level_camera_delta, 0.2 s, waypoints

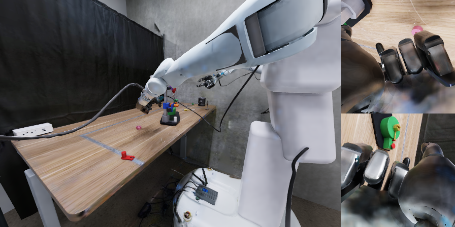R 243 25 1111, -91 15 -38, 10 -82 -56, 33, tips -24 -140 245, -22 -183 245, -5 -143 145, 21 -137 143, 37 -147 131. L -93 156 719, 39 66 64, -92 33 22, 50, tips -47 137 233, -47 198 231, -20 155 132, 0 156 130, 15 166 116. Camera 294, 0 26 97, 100 0 0

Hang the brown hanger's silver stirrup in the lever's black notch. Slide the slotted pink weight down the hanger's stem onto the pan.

R523502516508501502502t500499500i500501500m500500500r500500500l500500500 L490506495495506506503t500501500i500499500r500500500
